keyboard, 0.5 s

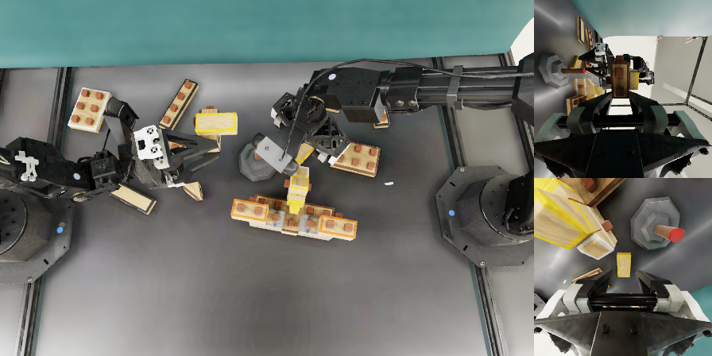R 85 658 277, 0 100 -1, -75 1 67, 50. L -88 522 210, 96 -2 28, -2 -100 1, 31. Camera 704, 1 96 29, 100 -1 0

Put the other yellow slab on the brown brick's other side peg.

R> d3 f16 w3 L> d1 x31
